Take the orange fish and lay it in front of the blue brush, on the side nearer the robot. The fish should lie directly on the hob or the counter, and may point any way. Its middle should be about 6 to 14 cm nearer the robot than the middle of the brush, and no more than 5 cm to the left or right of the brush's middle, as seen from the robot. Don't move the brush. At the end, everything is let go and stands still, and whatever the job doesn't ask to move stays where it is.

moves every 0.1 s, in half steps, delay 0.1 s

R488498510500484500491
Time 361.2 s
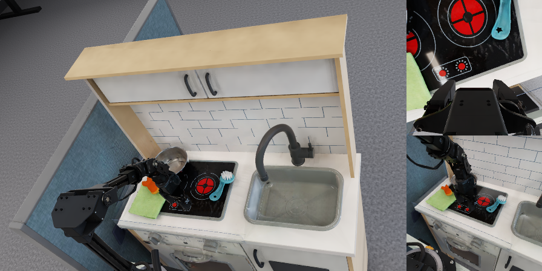C543 R411703395509600496420509559052

R474496522502468500491
R461496526502462500495
R452496528504460501500
R450496532504458501500
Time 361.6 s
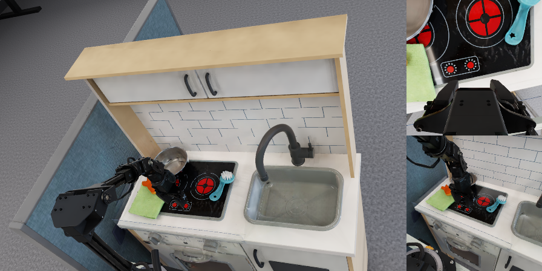C543 R408702397509600498410509543044

R448496534502460502500
R445496535502460502500
R444496533502458500500
R446498531502462500500
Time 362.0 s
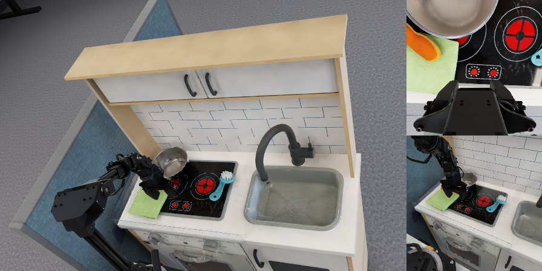C543 R398701405508600502401508514044

R452500528502466502500
R462500520502474502500
R469500515502476500500
R469502513502474500500
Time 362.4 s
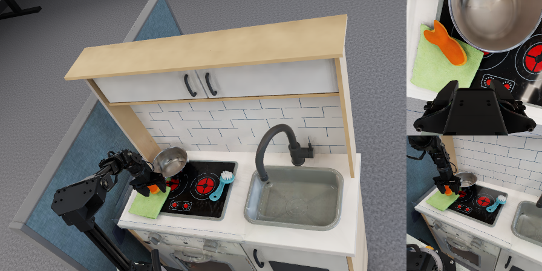C543 R392701409507600504400507496044

R473502514502476502500
R478500510502482502500
R482500509502480500500
R478502510502472500500
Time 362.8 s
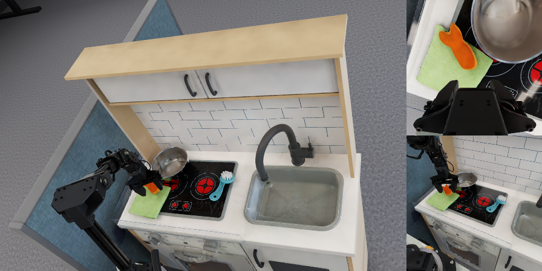C543 R389702411505600505401506484044

R478502510502474502500
R489500506504484503500
R498498502502494500500
hold
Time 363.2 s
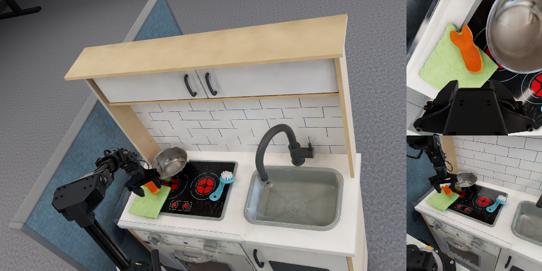C543 R388702412504600504404505471044

R496498501
R494498501
R494498501
R496500501
R498500502
hold
R498498502
R496498501
R496498501
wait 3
R492516509
R489528514
R492528511
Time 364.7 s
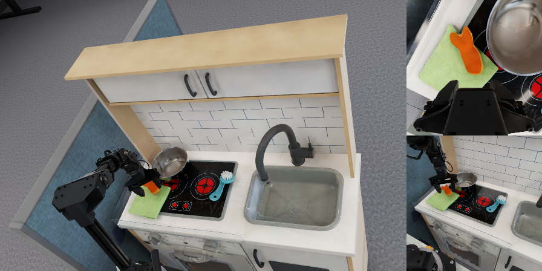C543 R387705413504600505405505470044

R495524505
R497522504
R498522502
R498516500
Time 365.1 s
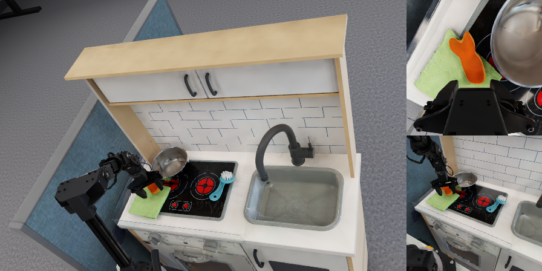C543 R387708414504600505405505470044

R496512497
R497514495
R499516496
R500506498500500500493
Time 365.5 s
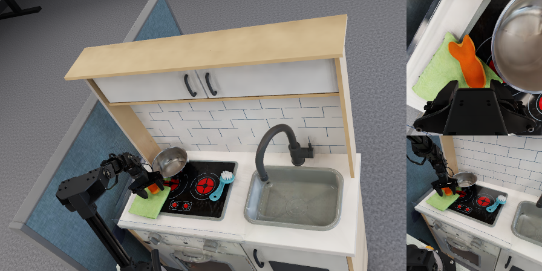C543 R386710415503600507405505470044

R502498500500500500493
R500498500500502500486
R502500498498502500486
R500500500500500500486
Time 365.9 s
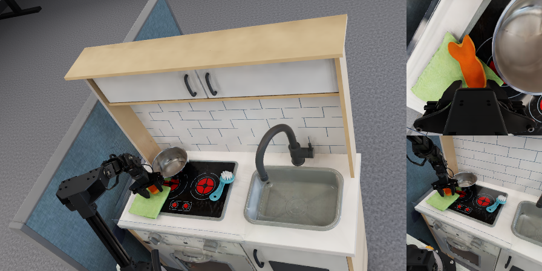C543 R386710415503600507405505470027

R500500500500502500486
R502500498498502500487
R500500498500500500488
R500500500500502500493
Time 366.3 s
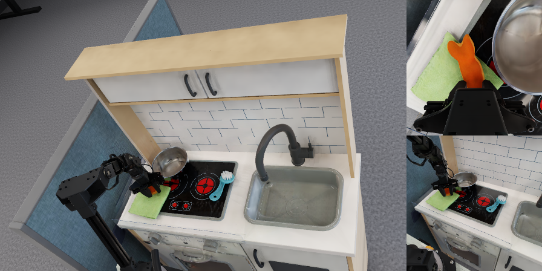C543 R386710415503600507405505470020

R502498500500502500493
R500500500500500500493
R502484500
R502468500
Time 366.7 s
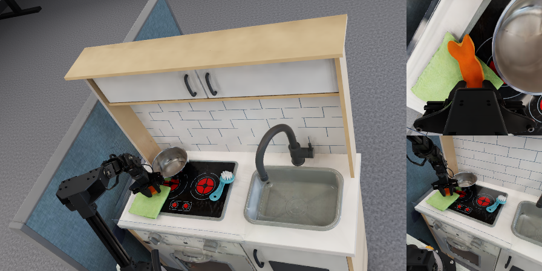C543 R386710415503600507405505470020

R508460489
R512454480
R519456473
R526466468
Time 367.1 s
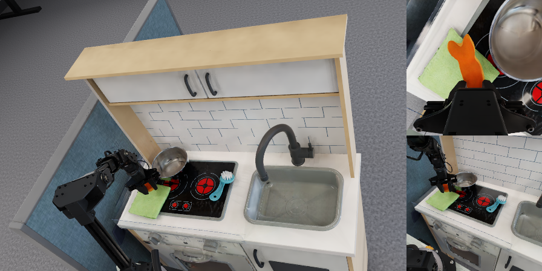C543 R387703413503600507405506469020

R517482483
R502492498
R497498504
hold
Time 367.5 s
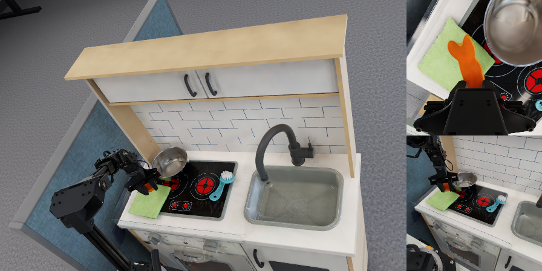C543 R389700410504600507405506468020

hold
hold
hold
hold
hold
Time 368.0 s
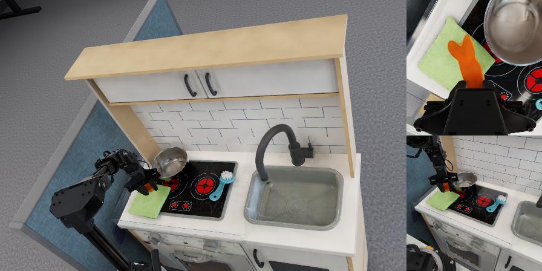C543 R389700410504600507405506469020

hold
R522498488
R545496475
R560498468
R567500463
R558500467
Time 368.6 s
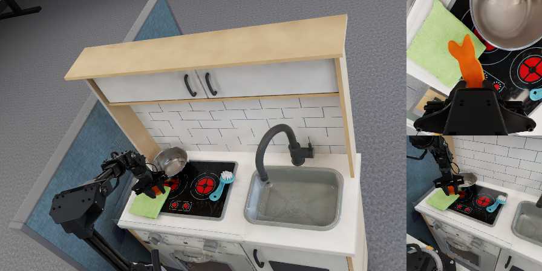C543 R399700403504600504405505468020

R558504469
R561510466
R563510464
R563512464
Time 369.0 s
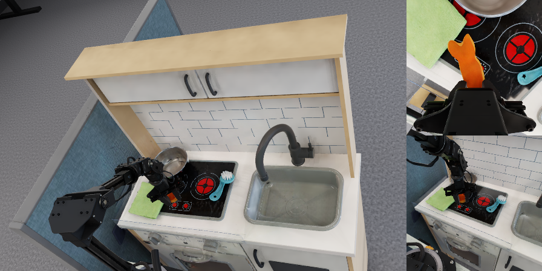C543 R410701396503600504405504468020

R565514465
R563514462
R561520464
R559524465
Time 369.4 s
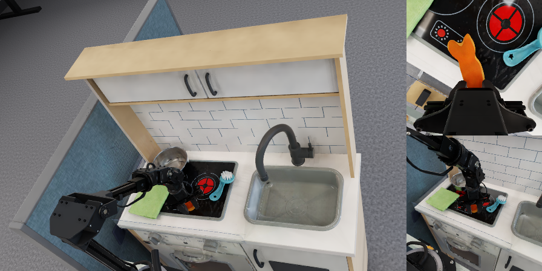C543 R422704389503600506405504468020

R554524471
R532516481
R523518484
R523520484
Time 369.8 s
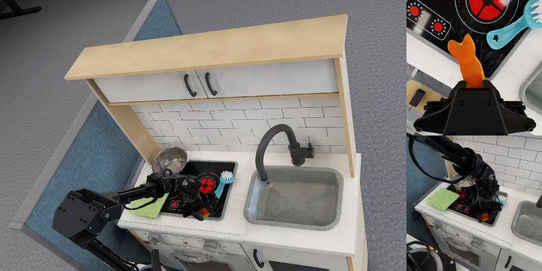C543 R429707386503600507405506468020

R523520484
R514520492
R505522495
R501520496
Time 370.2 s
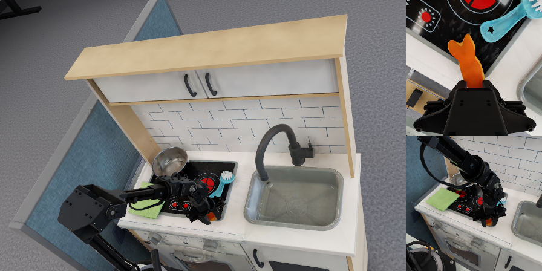C543 R432710384503600507405505469020

R501518496
R502516498
R502508502
R501498508
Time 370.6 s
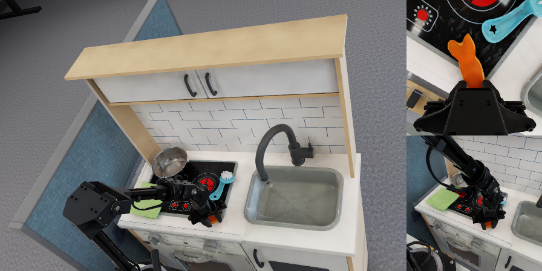C543 R432713384503600507405505470020

R501498506
hold
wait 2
R500502500500500500522
R500502502500500500522
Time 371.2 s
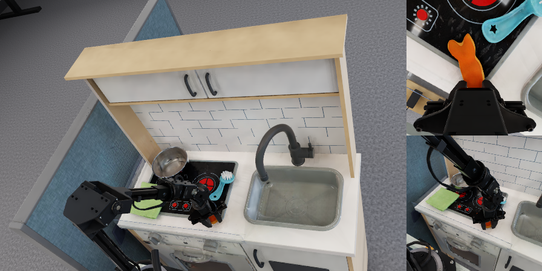C543 R432713384503600507405505470027

R502484502500500500514
R504464503
R503442505
R505428505
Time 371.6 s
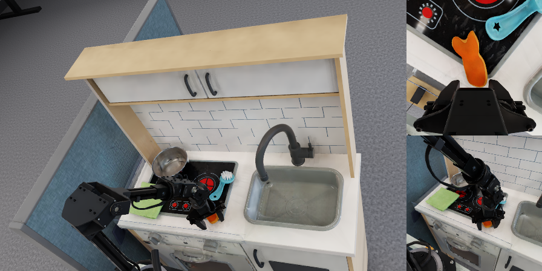C543 R431709383501600504405502469040

R504424503503500496512
R504422503503500496512
R502456502503502496507
R502492500
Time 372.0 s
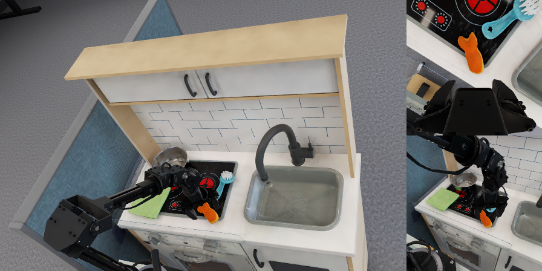C543 R431696384501600506405503470051

R500504498
hold
hold
hold
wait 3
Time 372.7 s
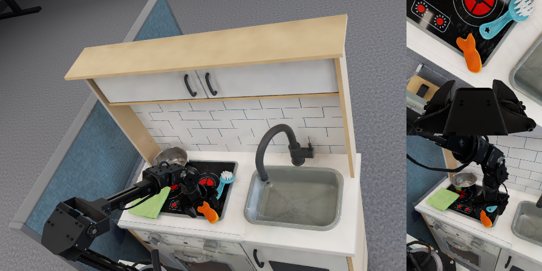C543 R431696383502600505404503471051

hold
hold
hold
hold
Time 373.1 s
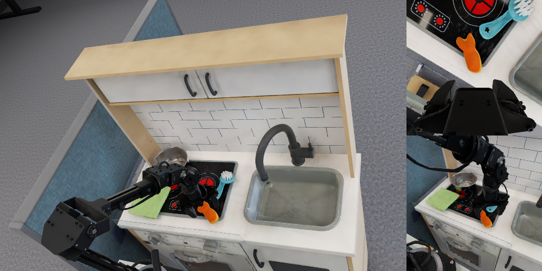C543 R431696383502600505404503471051

hold
hold
hold
hold
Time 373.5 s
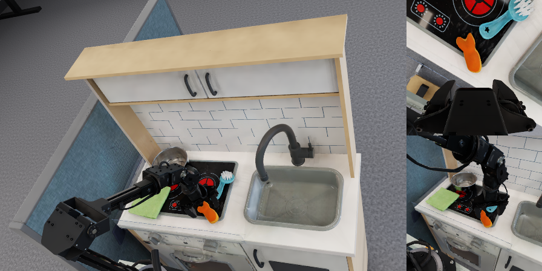C543 R431696383502600505404503471051

done
